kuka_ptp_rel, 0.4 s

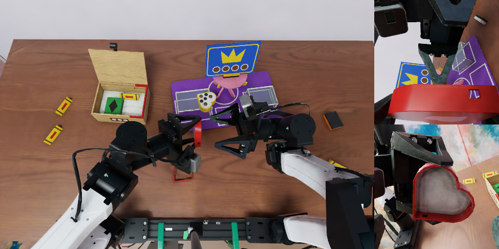R joints 8 90 29 78 -84 43, 252 -46 255, -4 100 2, 90 5 -44, 92. L joints -31 57 34 7 30 72, 249 9 261, 46 -85 -26, -51 -1 -86, 68. Camera 67 36 793, 35 -1 -94, 0 -100 1

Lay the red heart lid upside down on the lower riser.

R: PTP_REL {A1 0.86, A2 -0.85, A3 0.11, A4 -3.05, A5 1.30, A6 -1.78}
R: GRIP(92.8)
L: GRIP(27.3)
